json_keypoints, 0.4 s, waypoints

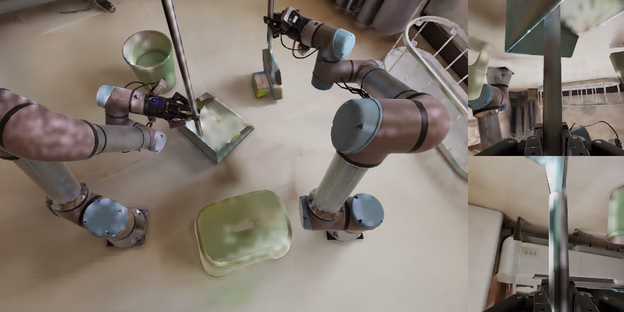R 664 -133 389, 71 65 -26, -69 72 -8, 23. L 346 134 261, -10 -97 -23, 99 -11 4, 23. Camera -172 27 1083, 40 -2 -92, -3 -100 1
{"right": {"points": [578.6, -211.0, 420.8, 678.8, -148.3, 391.1, 649.1, -117.2, 387.8]}, "left": {"points": [357.5, 250.4, 288.7, 367.1, 131.7, 262.3, 323.9, 136.6, 260.5]}}

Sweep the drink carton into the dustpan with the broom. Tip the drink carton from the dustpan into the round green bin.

{"right": {"points": [573.1, -176.8, 421.7, 636.4, -78.7, 392.1, 618.4, -69.6, 390.5]}, "left": {"points": [357.5, 250.4, 288.8, 355.6, 133.0, 261.8, 335.4, 135.3, 261.0]}}
